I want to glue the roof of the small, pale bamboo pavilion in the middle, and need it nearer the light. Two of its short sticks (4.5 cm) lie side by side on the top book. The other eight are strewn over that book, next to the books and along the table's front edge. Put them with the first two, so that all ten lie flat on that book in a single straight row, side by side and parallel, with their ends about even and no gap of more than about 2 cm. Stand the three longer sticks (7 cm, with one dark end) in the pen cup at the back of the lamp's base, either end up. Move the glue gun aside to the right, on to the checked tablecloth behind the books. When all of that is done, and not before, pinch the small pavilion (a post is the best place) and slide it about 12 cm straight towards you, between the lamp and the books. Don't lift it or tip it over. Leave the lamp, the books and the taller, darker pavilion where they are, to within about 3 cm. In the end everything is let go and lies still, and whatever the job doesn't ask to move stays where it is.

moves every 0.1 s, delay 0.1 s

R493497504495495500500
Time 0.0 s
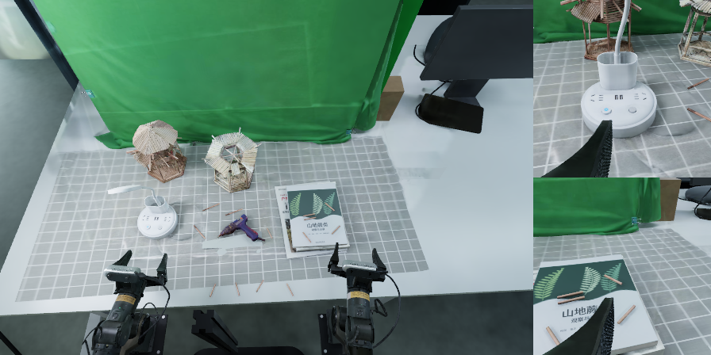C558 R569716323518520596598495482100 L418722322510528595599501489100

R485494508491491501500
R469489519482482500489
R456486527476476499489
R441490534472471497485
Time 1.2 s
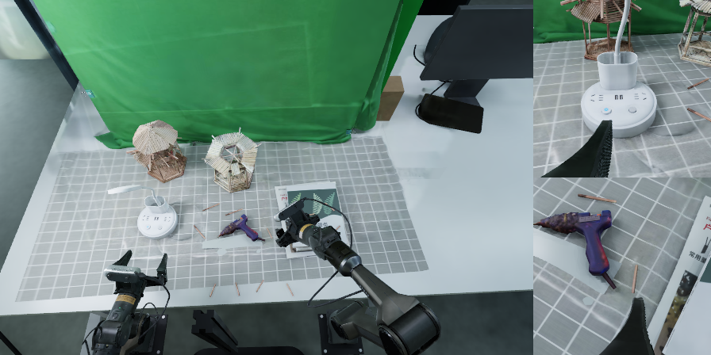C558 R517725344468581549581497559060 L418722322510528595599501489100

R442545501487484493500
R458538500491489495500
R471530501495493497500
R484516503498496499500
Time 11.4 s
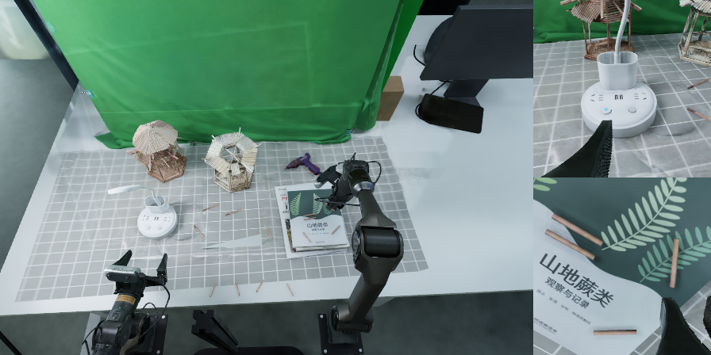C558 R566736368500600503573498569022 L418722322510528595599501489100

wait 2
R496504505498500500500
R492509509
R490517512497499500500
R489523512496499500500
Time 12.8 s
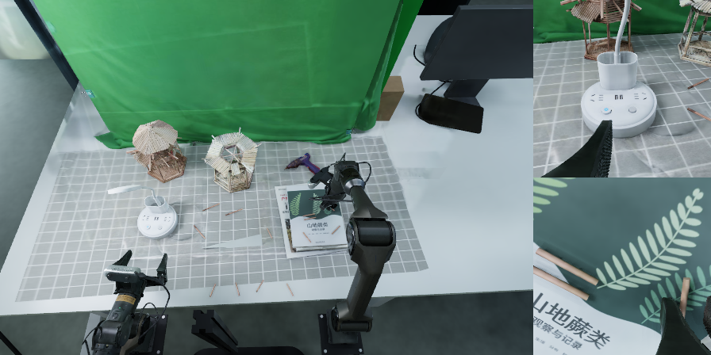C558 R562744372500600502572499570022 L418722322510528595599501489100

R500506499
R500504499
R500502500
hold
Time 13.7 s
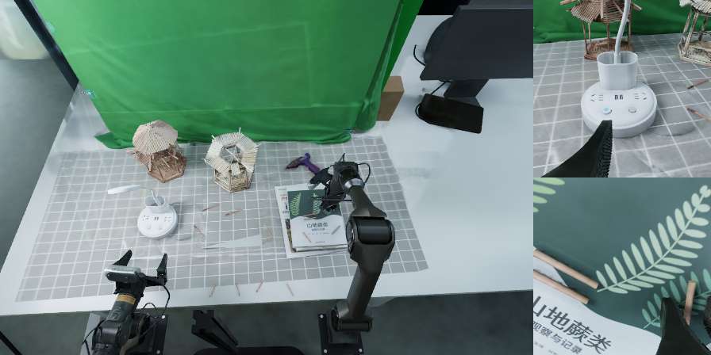C558 R562746372500600500572500570015 L418722322510528595599501489100

R500499500500500500492
hold
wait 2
R499489500500498500498
R498478500501497500498
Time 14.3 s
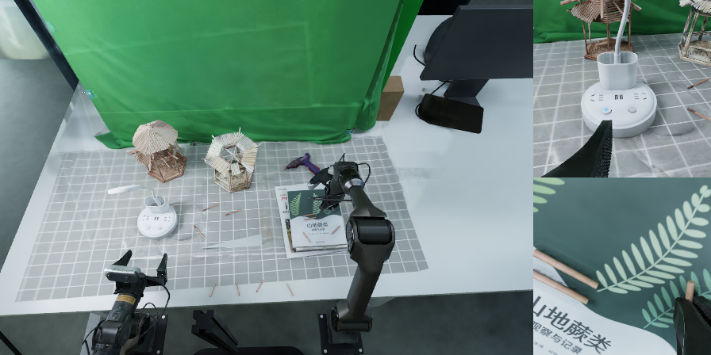C558 R562746372500600500572500570003 L418722322510528595599501489100

R487469504503483500498
R477463507507470499498
R467470505506457498498
R463480500504452498498
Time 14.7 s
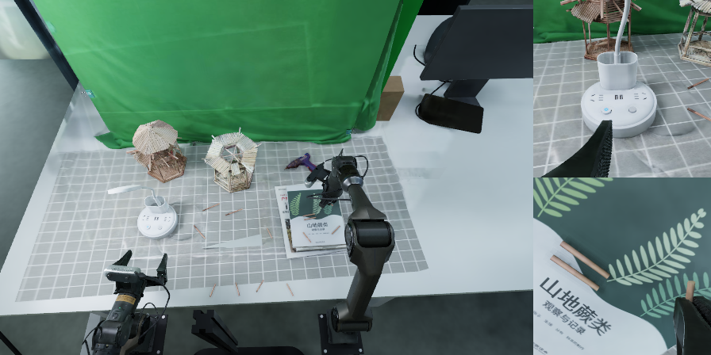C558 R558738374500600503557497582003 L418722322510528595599501489100

R463493492500450498498
R465500487498449497498
R470510484496456498498
R475519481495462498498
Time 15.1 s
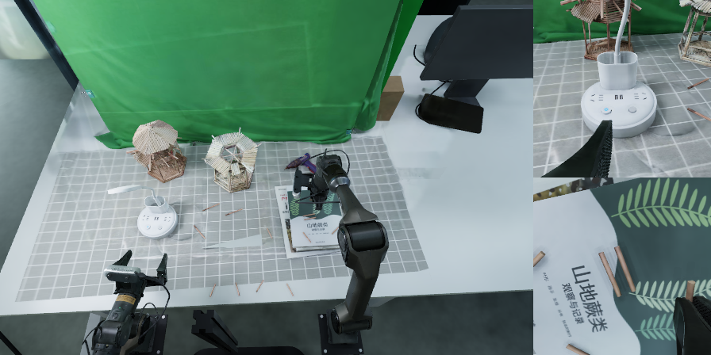C558 R546736372500600505507496600003 L418722322510528595599501489100

R485522486496476499498
R493521492497487500498
R497519497499495500498
R499517498
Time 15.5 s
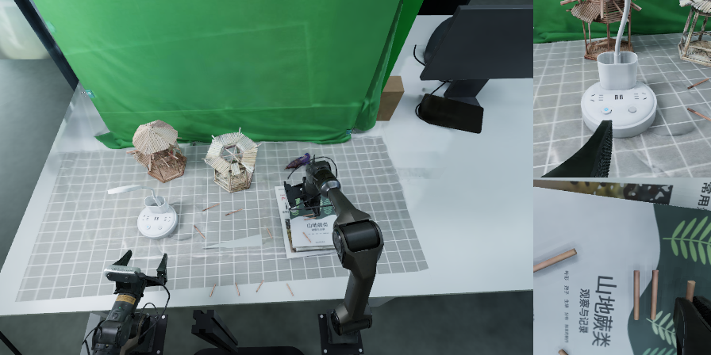C558 R541742368501600500480500598003 L418722322510528595599501489100

R499512498
R499508498
R500505497
R500504497
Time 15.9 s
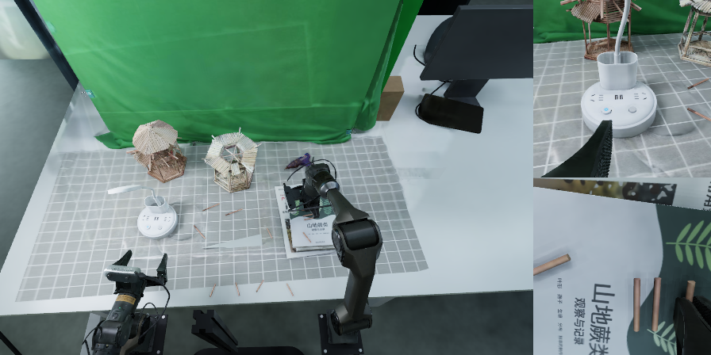C558 R541744368501600501480499598003 L418722322510528595599501489100

R500503497
R499501499
R499501499
hold
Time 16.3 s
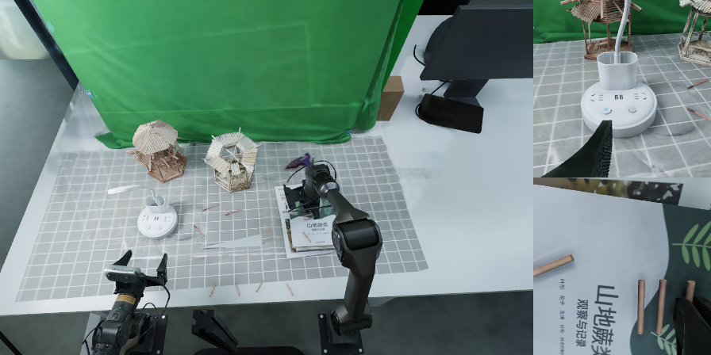C558 R542745367501600500480500598003 L418722322510528595599501489100

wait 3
R500500500500500500514
R500500500500500500507
hold
hold
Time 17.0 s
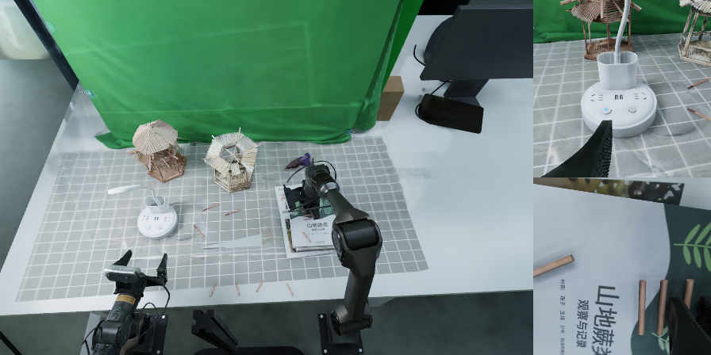C558 R542745367501600500479500598009 L418722322510528595599501489100

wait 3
R500489500
R500478499500501500500
R499465491502515502500
R498454483505528503500
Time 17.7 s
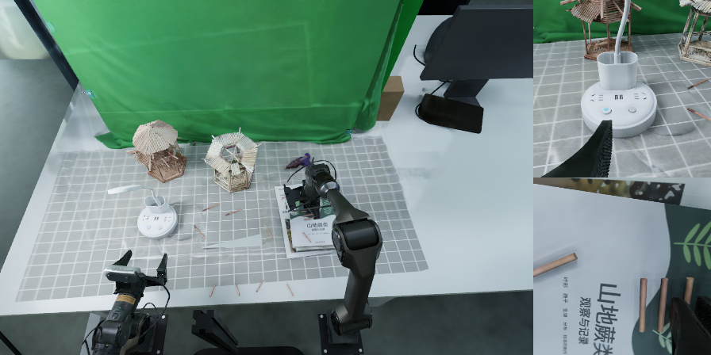C558 R542743367501600499480501598009 L418722322510528595599501489100

R498458470505542503507
R498468459502549504507
R500482450498553504509
R502490447497554503506
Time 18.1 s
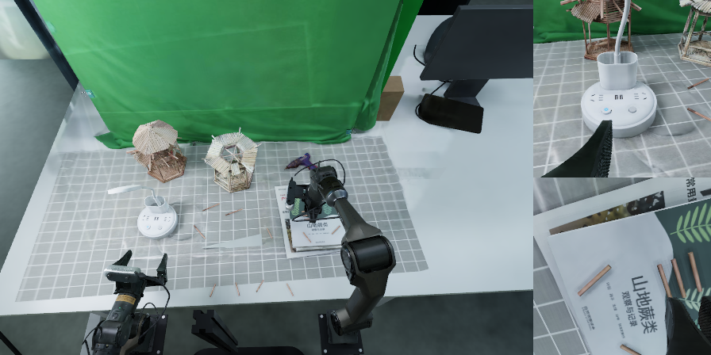C558 R542731356500600505529496595017 L418722322510528595599501489100

R502499449496553503500
R501506452496551502500
R499513469497539502500
R496517483499528501500
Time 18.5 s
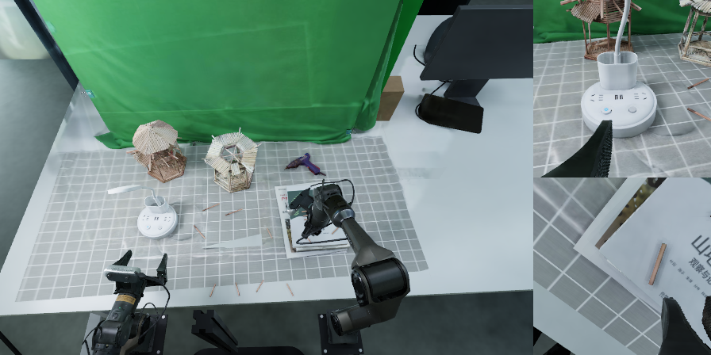C558 R543733340501600498575500566020 L418722322510528595599501489100

R496511497502515501500
R496504501502508501500
R498499502502504501500
R498498501
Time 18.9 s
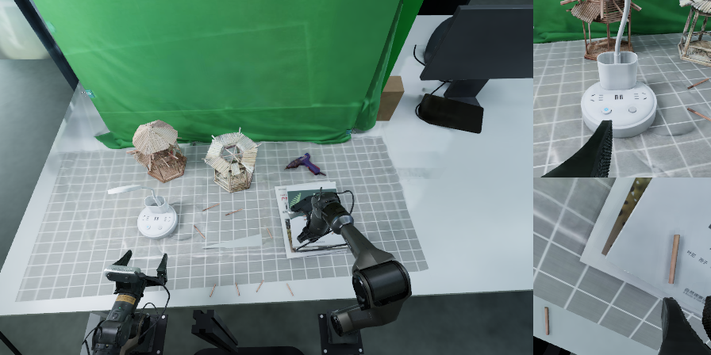C558 R542736339501600499582500557020 L418722322510528595599501489100

R498498501
R499498501
R499498501
R499498501
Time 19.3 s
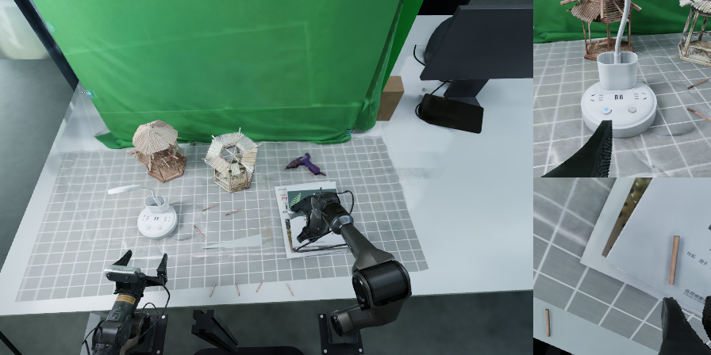C558 R542736339501600499583500556020 L418722322510528595599501489100

R499498500
hold
hold
hold
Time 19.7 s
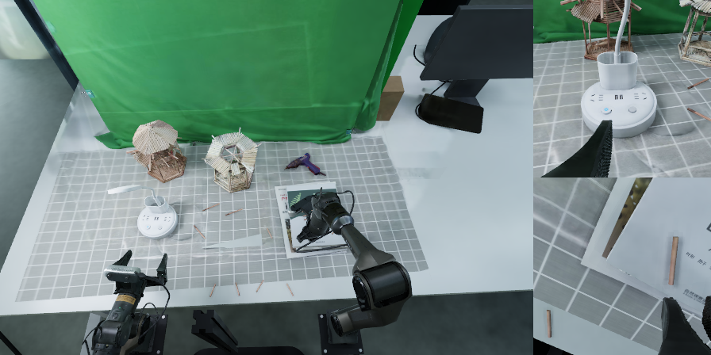C558 R542736339500600500583500556020 L418722322510528595599501489100

hold
R497505505
R494510509
R493518512
R492524514
R494524511
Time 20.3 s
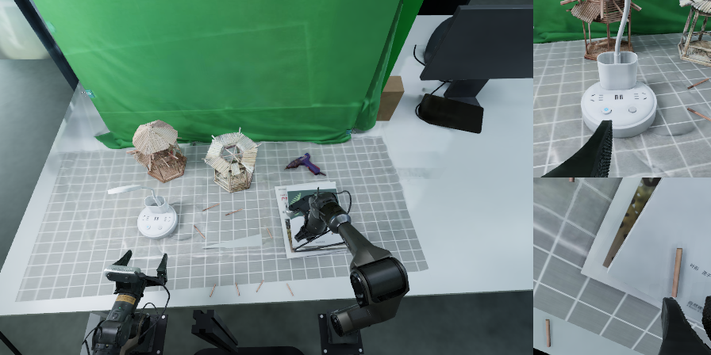C558 R540739341500600500583500556020 L418722322510528595599501489100

R497522506
R499516502
R500512499
R500508499
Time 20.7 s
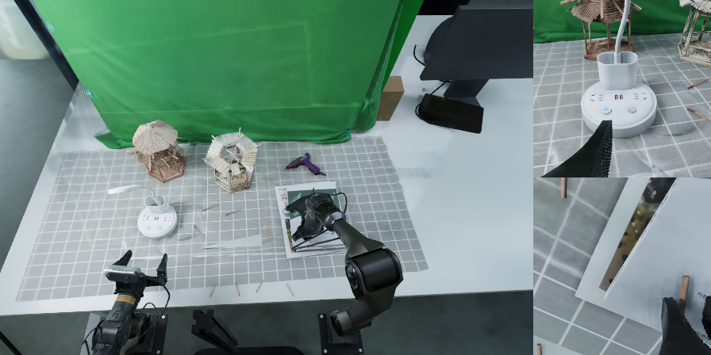C558 R539744343500600501583499556020 L418722322510528595599501489100

R501506499
R501505499
R501505499
R501505498
